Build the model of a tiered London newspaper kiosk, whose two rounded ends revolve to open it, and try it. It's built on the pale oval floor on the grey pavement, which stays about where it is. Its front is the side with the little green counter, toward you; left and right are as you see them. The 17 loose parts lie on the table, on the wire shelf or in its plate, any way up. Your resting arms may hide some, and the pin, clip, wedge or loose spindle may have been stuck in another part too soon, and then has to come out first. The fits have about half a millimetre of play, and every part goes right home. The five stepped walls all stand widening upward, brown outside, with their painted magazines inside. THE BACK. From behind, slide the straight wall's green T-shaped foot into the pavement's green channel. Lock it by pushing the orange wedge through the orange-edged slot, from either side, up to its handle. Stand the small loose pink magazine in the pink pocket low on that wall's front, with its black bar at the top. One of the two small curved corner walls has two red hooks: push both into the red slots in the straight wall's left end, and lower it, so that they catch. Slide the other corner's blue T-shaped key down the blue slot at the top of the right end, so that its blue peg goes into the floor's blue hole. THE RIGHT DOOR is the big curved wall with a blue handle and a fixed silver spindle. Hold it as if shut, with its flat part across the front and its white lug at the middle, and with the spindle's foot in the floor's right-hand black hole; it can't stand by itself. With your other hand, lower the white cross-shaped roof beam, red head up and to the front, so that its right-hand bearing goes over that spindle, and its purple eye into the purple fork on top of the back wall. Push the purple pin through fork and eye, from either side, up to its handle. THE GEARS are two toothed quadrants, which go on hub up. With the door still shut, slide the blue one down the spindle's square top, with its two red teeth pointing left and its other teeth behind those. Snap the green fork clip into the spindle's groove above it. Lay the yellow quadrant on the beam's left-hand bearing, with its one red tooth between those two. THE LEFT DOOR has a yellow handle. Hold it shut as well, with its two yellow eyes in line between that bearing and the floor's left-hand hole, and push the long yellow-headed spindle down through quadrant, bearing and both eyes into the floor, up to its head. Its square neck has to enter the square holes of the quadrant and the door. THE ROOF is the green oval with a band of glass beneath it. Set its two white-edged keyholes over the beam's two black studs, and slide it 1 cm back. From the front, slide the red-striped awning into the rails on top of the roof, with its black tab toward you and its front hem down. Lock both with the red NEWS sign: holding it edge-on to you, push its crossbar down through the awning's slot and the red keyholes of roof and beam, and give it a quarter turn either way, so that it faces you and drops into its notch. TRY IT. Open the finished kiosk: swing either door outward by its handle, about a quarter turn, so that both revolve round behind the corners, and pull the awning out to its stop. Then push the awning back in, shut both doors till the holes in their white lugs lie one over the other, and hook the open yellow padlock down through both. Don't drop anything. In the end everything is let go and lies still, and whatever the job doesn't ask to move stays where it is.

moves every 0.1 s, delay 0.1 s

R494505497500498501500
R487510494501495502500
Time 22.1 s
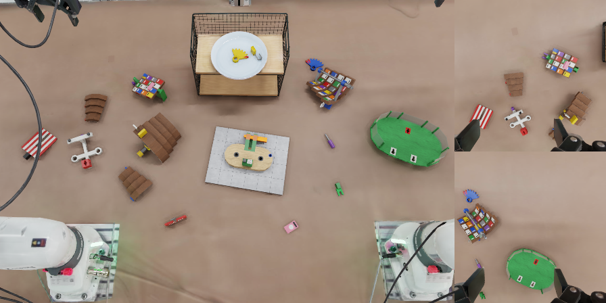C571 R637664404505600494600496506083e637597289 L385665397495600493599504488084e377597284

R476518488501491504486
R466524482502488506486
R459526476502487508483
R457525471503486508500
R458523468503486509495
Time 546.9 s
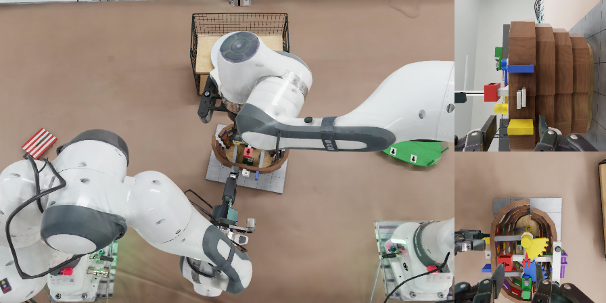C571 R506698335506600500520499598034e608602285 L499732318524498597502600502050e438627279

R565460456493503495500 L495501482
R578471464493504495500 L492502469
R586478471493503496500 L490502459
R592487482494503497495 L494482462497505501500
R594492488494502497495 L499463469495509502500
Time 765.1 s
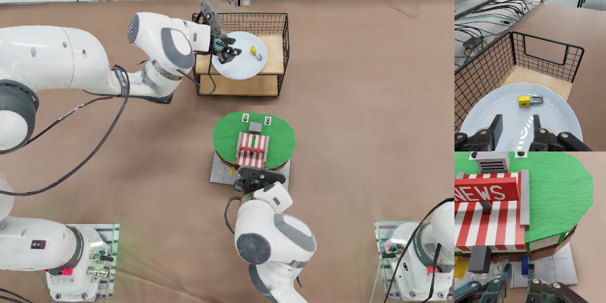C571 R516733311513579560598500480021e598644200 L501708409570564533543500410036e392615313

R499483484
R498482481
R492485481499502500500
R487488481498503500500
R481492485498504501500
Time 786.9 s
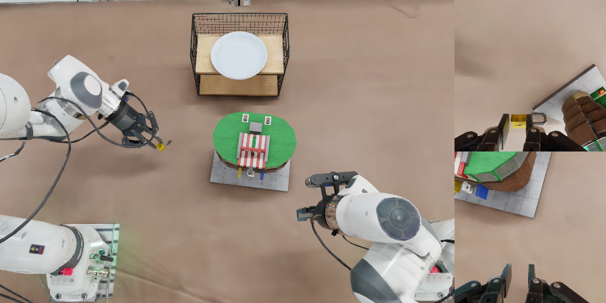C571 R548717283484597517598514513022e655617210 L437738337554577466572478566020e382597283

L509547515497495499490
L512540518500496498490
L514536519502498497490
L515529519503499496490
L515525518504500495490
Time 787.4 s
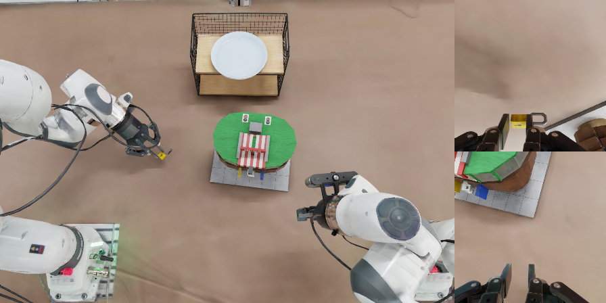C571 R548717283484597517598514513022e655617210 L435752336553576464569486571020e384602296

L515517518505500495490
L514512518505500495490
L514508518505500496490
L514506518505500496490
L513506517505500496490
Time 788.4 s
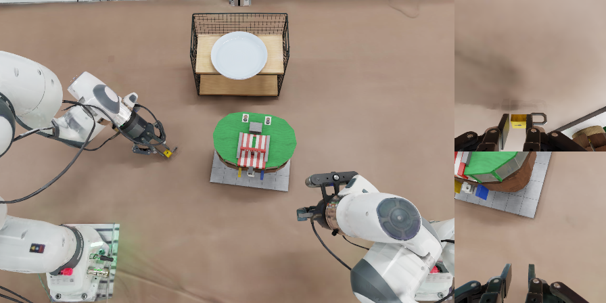C571 R548717283484597518598514513022e655617210 L439757341556576466569480570020e385606302

hold
L500498499
L500497499
L499497499
L499497499
L499497499
L499497499
L499497499
L499497499
L499497499
L499497499
L499498498
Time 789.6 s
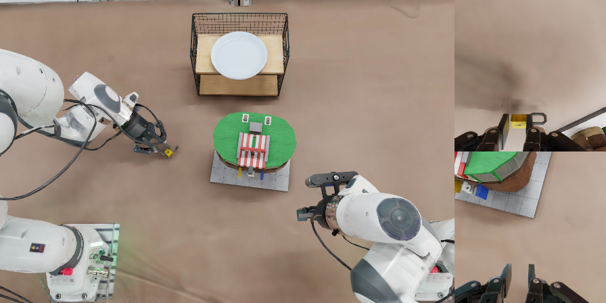C571 R548717283484597518598514513022e655617210 L439757341557575467569479570020e385606303

L499499498
L499500497
L499500497
L499500497
hold
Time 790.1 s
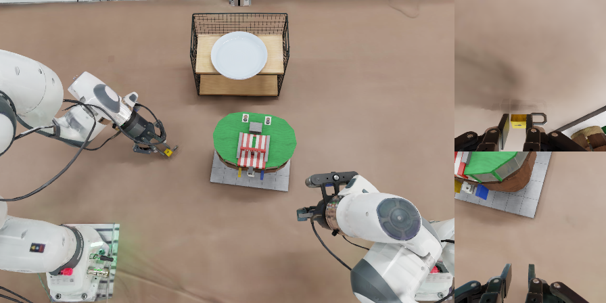C571 R548717283484597518598514513022e655617210 L439757341557576467569479570020e385606303

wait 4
L500502500
L500504500
L500507500
L501509501
L501511501
L501513501
L501515501
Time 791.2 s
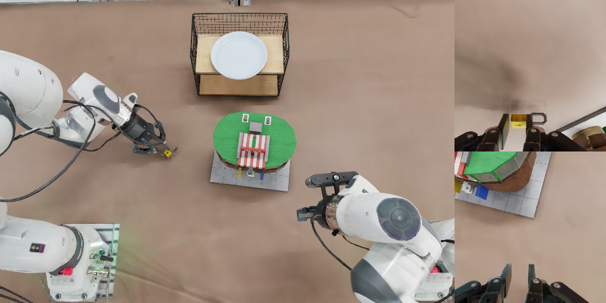C571 R548717283484597518598514513022e655617210 L439757340557576467568480570020e385606303

L501517501
L502518501
L502519501
L503517502
L503515502
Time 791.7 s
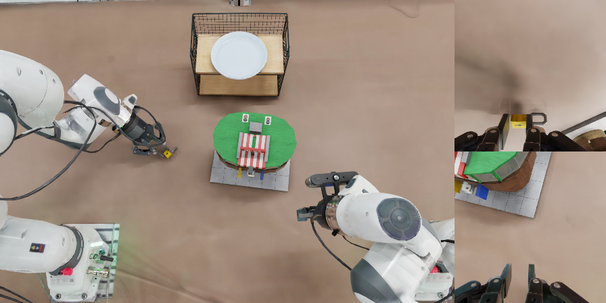C571 R548717283484597518598514513022e655617210 L438759340556576467568480571020e385607304

L504513503
L504512504
L504512504
L504512504
L504512504
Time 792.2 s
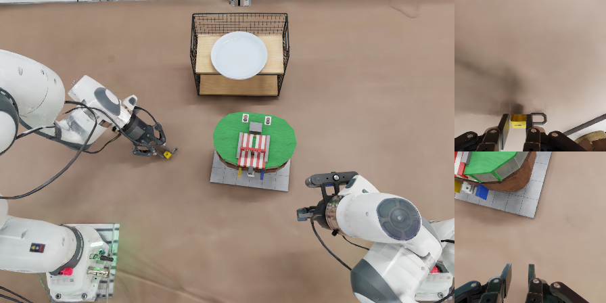C571 R548717283484597518598514513022e655617210 L438759340556576467568480570020e385607304

L500500500
L500500500
hold
hold
L500500500500500500514
L500499500
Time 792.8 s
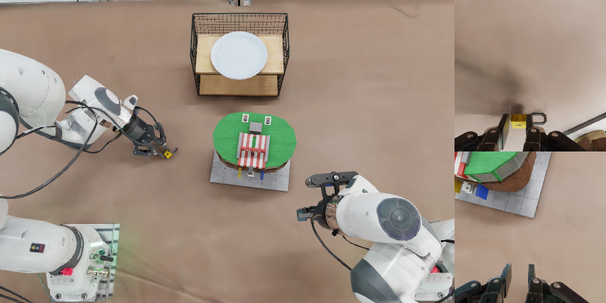C571 R548717283484597518598514513022e655617210 L438759340557576467568479570020e385607304

L500499500500500500508
hold
L500499500500500500494
hold
hold
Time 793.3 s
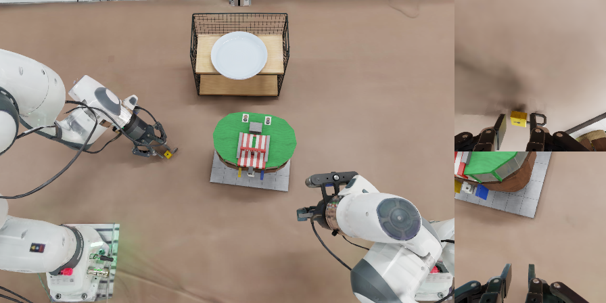C571 R548717283484597518598514513022e655617210 L438759340557576467568479570028e385607304

hold
hold
hold
hold
hold
L499499500500500500505
L499499500500500500505
L499499500500500500505
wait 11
L498495501
L496492502
L491485504
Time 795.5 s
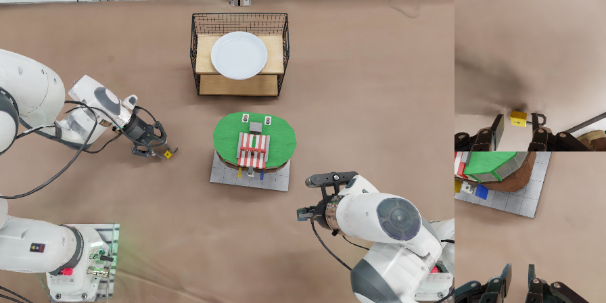C571 R548717283484597517598514513022e655617210 L438759341557576468568479570033e385607304

L487479505
L489475503503517503500
L492475501506532506500
L500477501509543508509
L508481502511549509509
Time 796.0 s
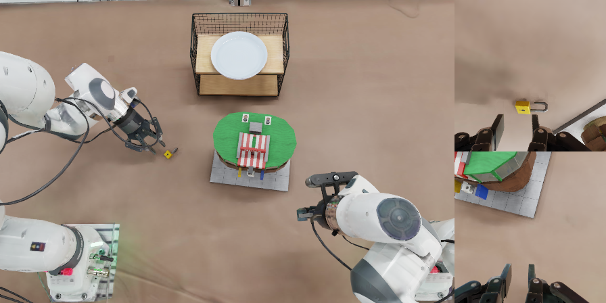C571 R548717283484597517598514513022e655617210 L434752341547579461581477554033e384604300

L513487501512552509509
L515492500512553509500
L514496501511553509500
L512498502511554508500
L511501503510553507500
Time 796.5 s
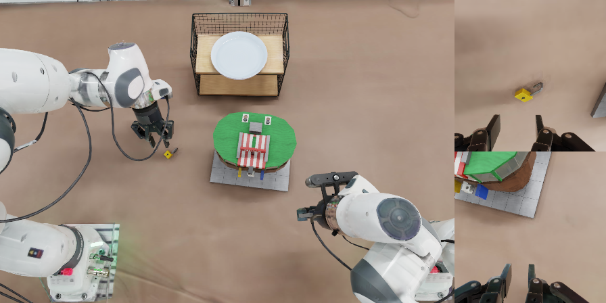C571 R548717283484597517598514513022e655617210 L437746341503591458597488480042e390603296

L510503503509552507500
L508504503507543506500
L507504503505534505500
L505505504502521503500
L503504505501512501500
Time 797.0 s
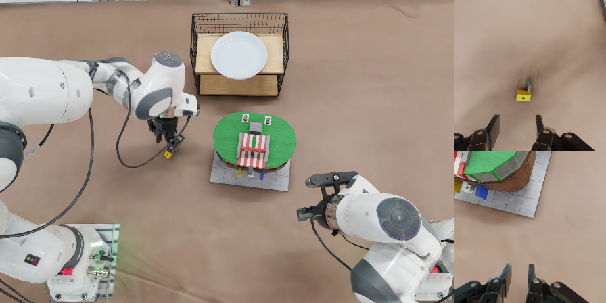C571 R548717283484597517598514513022e655617210 L440745341478594473577499436042e395603293

L501504506500507501500
L501504506499505500500
L502504505499504500500
L502504505499503500500
L502505505
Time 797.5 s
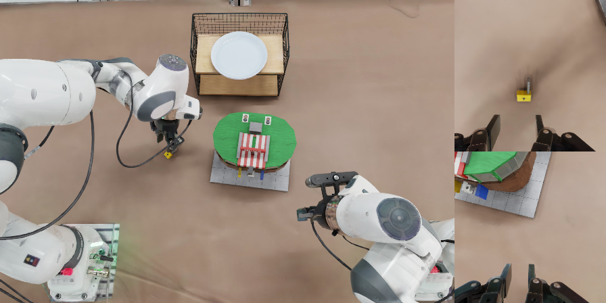C571 R548717283484597517598514513022e655617210 L440745341476594475572500431042e395603293

L502505504
L502505502
L502505500
L501503499
hold
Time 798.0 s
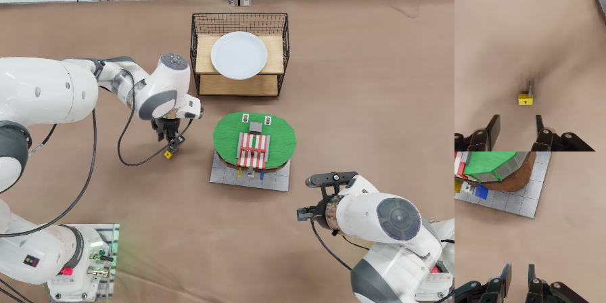C571 R548717283484597517598514513022e655617210 L440747342476594474571499430042e396604294

hold
L499498500
L499498500
L499498500
L499498500
L499498500
L499498500
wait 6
L500502498
L500506497501501500500
L500513495
L501520492
L501524491501501500500
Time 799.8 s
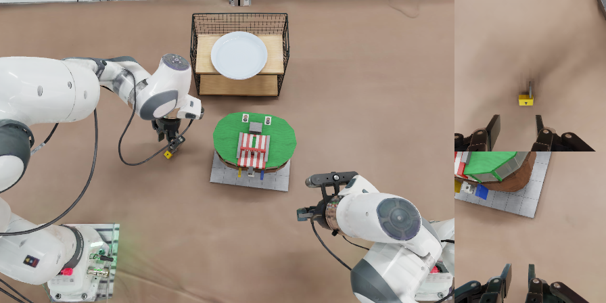C571 R548717283484597517598514513022e655617210 L440747342475593474570500429042e396604295

L501528491
L501528493
L501528494
L501526495
L500526495
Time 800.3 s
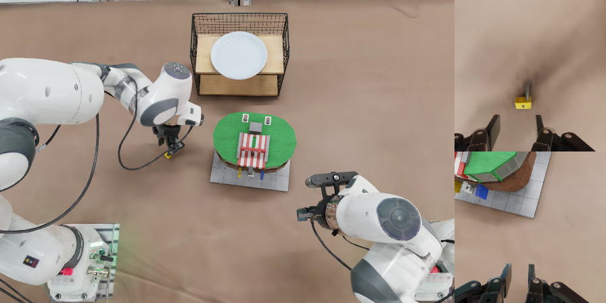C571 R548717283484597517598514513022e655617210 L439752340474593475569500427042e397606297

L500524495
L500523495
L501520496
L502517496
L503515497
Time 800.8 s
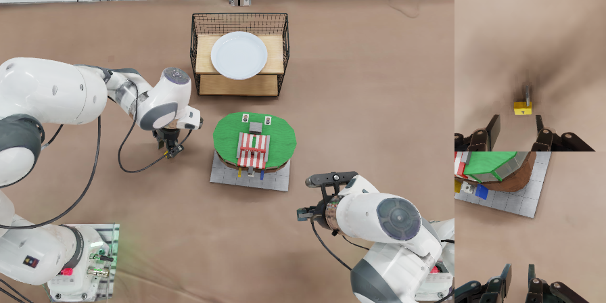C571 R548717283484597517598514513022e655617210 L438757339474593475569500427042e398607299

L503513497
L503512498
L503512498
L503512498
L502511497
L502508498
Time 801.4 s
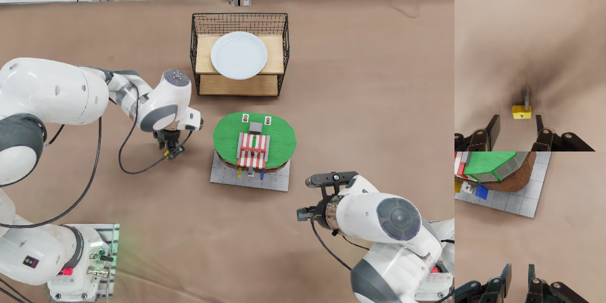C571 R548717283484597517598514513022e655617210 L438758339475594475570500428042e399607299

L501504499
hold
L500498501
L500498502
L500498501
L500498501
L500498501
L500498501
L500498501
L500498501
L500498501
L500498501
L500498501
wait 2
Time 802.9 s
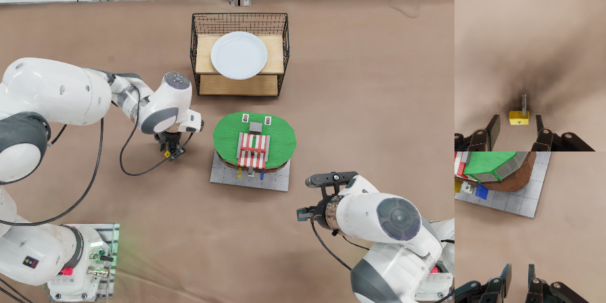C571 R548717283484597517598514513022e655617210 L439760338475594476570500429042e399608300

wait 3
L499499499500500500460
L499499499500500500460
L499499499500500500460
L499500498500500500474
L499500498499500500477
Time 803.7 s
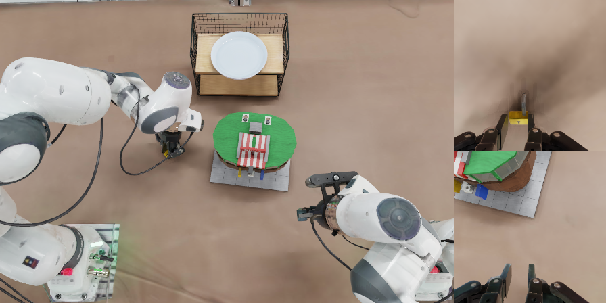C571 R548717283484597517598514513022e655617210 L439760339475594476570500429023e399608300

L499500498499500500477
L499500498499500500477
L499500498
L499500498
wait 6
L500493499
L500487499
L502468494502499499490
L504452489505499499490
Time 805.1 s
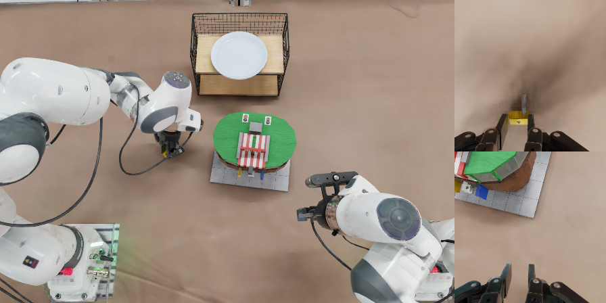C571 R548717283484597517598514513022e655617210 L438759338474593476570501429023e399607298

L510441479509497498490
L513436471512494497490
L522443459518491495490
L528452451522489494490
L535462446525487493490
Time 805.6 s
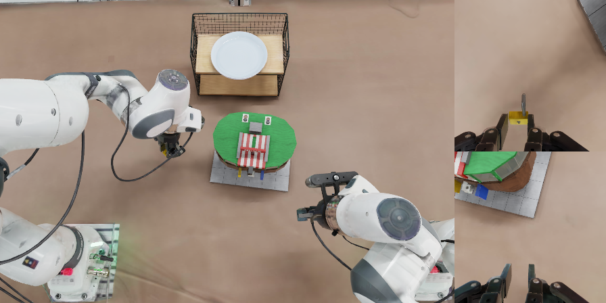C571 R548717283484597517598514513022e655617210 L443740332477596486573508432023e392598280

L539469446527487491490
L543475449527486489490
L546479455527486488490
L548484462527487486490
L551488467527488486490
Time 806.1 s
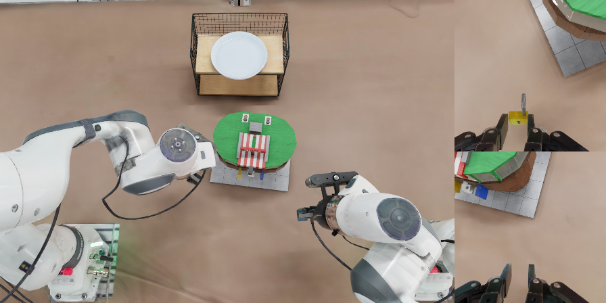C571 R548717283484597517598514513022e655617210 L458730312486598516584521450023e385594256

L554492469526489485490
L556493471525489485490
L558495476523489483490
L563495480521490482490
L566498483517491482490
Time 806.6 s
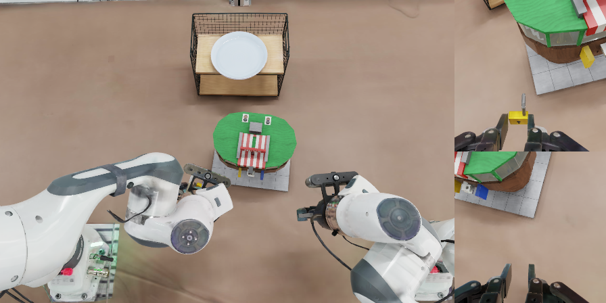C571 R548717283484597517598514513022e655617210 L473728301495586550593522471023e388595248

L568502484513492483490e545507593
L571505484508492482490
L571511485505492482490
L563520490502493485490
L555525495501494488490
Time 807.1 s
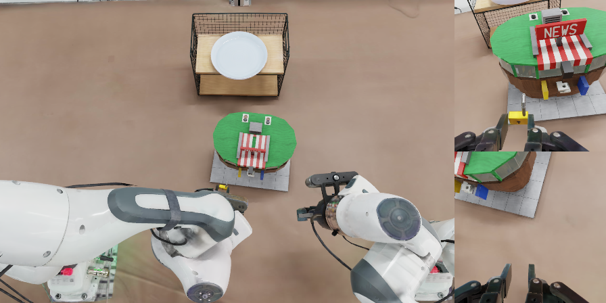C571 R548717283484597517598514513022e655617210 L491724300506568573598510483023e399597265

L544525501499495491490
L537520506499496493490
L532514509499497494490
L530511511499498494490
L526509507499499494490
